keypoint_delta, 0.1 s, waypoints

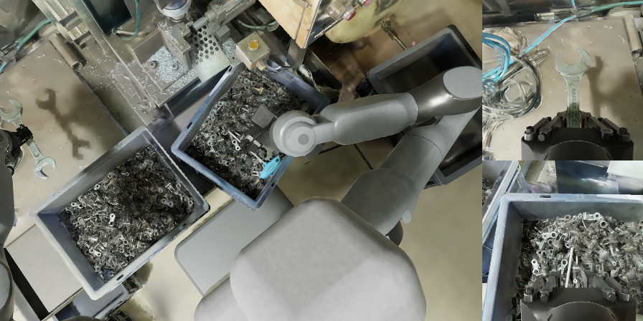R 12 1069 278, -34 92 20, 52 1 85, 34. L -597 1055 278, -24 91 35, 82 -1 58, 21. Camera 1252, 0 98 19, 100 0 0

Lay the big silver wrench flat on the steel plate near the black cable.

R470506475497499482483497498 L468545503476500483512500505
